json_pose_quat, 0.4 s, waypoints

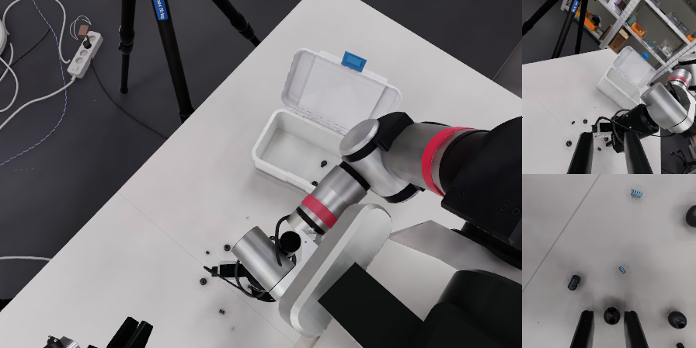R 174 -31 20, 0 1 -100, 63 -77 0, 27. L 278 183 272, 27 -92 -30, -69 -40 61, 28. Camera 151 19 940, 19 -24 -95, -78 -62 0
{"right": {"position": [0.174, -0.031, 0.020], "rotation": [0.003, -0.942, -0.336, -0.003], "gripper": 0.027}, "left": {"position": [0.278, 0.183, 0.272], "rotation": [0.494, 0.771, -0.236, 0.325], "gripper": 0.028}}

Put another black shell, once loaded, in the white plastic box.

{"right": {"position": [0.174, -0.034, 0.015], "rotation": [0.001, -0.942, -0.335, -0.001], "gripper": 0.028}, "left": {"rotation": [0.494, 0.772, -0.236, 0.324]}}
